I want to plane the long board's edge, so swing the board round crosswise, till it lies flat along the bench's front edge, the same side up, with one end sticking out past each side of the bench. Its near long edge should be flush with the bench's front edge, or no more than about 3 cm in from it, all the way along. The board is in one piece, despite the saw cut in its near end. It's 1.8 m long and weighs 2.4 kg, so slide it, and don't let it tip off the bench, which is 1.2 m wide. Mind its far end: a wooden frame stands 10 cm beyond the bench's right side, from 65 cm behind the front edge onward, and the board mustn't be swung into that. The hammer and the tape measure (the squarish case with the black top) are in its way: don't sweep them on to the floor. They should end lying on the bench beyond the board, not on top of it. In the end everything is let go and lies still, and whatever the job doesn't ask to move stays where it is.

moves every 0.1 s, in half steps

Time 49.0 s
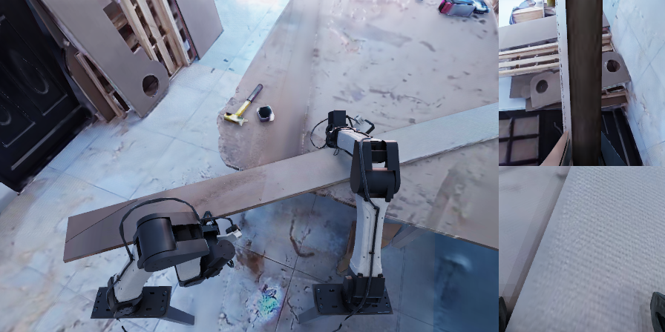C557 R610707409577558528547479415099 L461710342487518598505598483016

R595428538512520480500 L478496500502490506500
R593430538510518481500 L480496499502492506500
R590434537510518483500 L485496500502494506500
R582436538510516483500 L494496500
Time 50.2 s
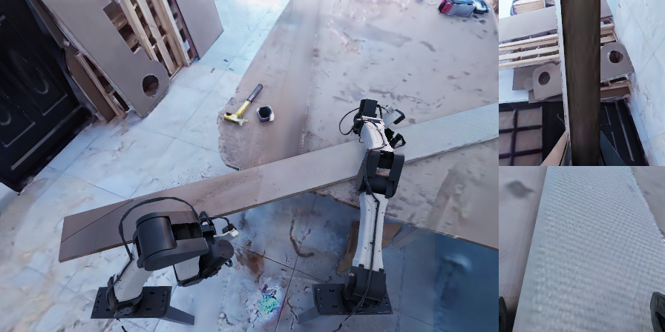C557 R643706420588545513527473408099 L458710342482517597504599484016

R522478513506498498500 L506498500
R515484511506498498500 L504498500
R508490510506498500500 L504498500
R506496509506498500500 L506500500
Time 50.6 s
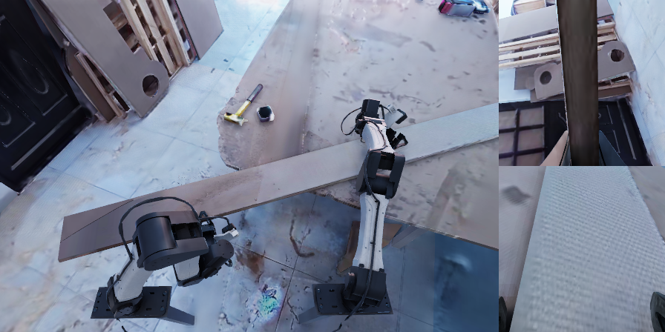C557 R645706420589544513527473408099 L457710342482516597502599484016

R506502509 L506500500
R505506507 L506500500
R503506507 L506500500
R502506506 L506500500
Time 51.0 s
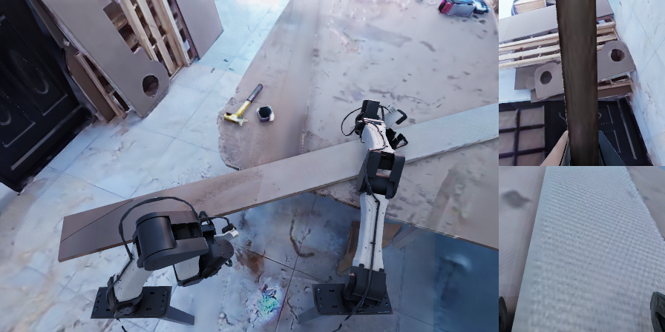C557 R645707420589543513526474407099 L457710342482516597502599484016

R502502506 L506500500
R500504504 L506500500
R501504504 L506500500
R501504504 L506500500
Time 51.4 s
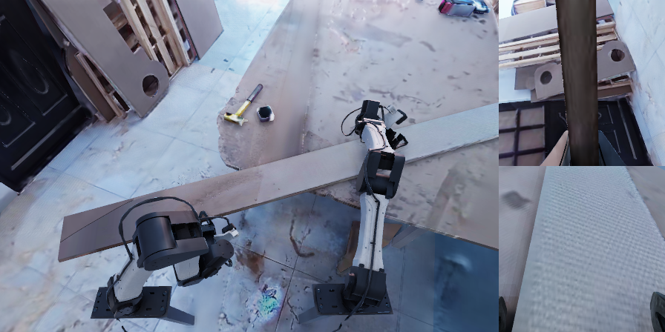C557 R646707420590542513526475407099 L457710342482516597502599484016

R501502504 L506500500
R500502504 L506500500
R500502504 L504500500
R500502504 L504500500
R500502504 L504500500
R500500504 L504500500
R500502504 L504500500
R500500504
R502500495498494501500 L497496503
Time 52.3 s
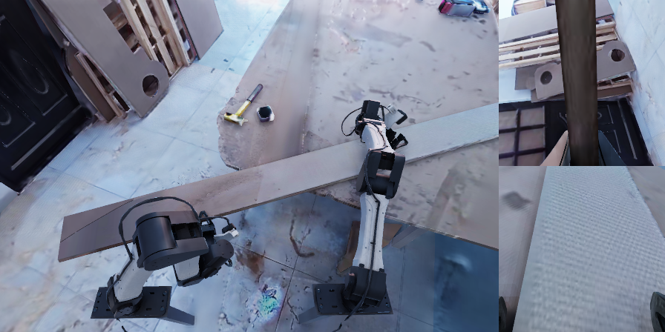C557 R646707421590542514526476406099 L457710342482516597502599484016

R506498487495494498500 L491490506501500497500
R509496475488496498500 L485488512
R513492463480500497500 L480484521499500496500
R520490436471508498500 L475482540497500493500
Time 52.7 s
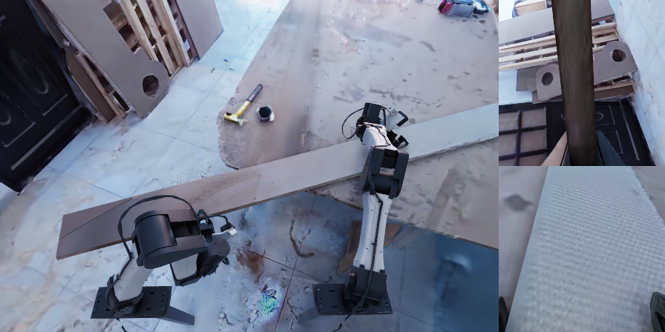C557 R646707420589542517528479406099 L456709343482516597501599483015

R527490410468516500500 L470480555495502493500
R528490392469524504500 L467486569494504491500
R533490371470532505500 L468492577494506491500
R533490360470538505500 L477496582494510490500
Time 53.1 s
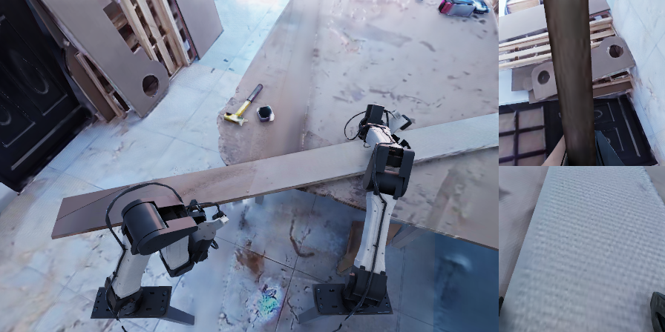C557 R647707413588546513525478406099 L448707352481520596500598480015

R532490354468540506500 L486498583494516490500
R526490359471542507500 L491498585495520487500
R520490361471540507500 L496498588495524487500
R512490362469540508500 L501498590497526488500
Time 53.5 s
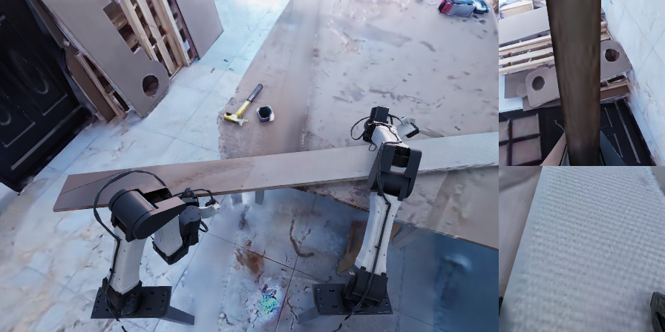C557 R648707402586551500513479403099 L442707364485524596500597476016

R507490366470538510500 L504498591500530489500
R501490373470536510500 L509496593503532490500
R498490376470534510500 L514498594503534490500
R494490382472532511500 L519498596504536490500
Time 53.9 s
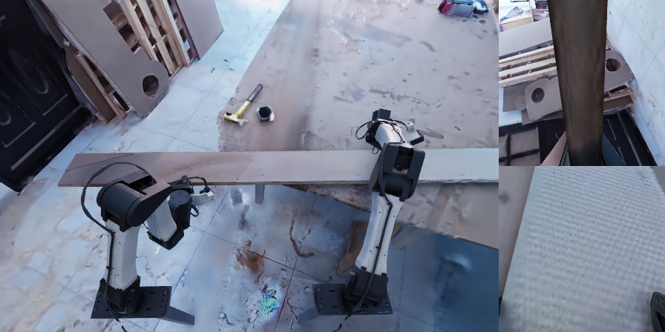C557 R647707392583554487499478402099 L438707376492525596498597475016

R493490384473530513500 L523498596506538489500
R491490385473530513500 L528498597509540490500
R488490384472528516500 L532496597513544489500
R484488384472528517500 L538496595515546488500
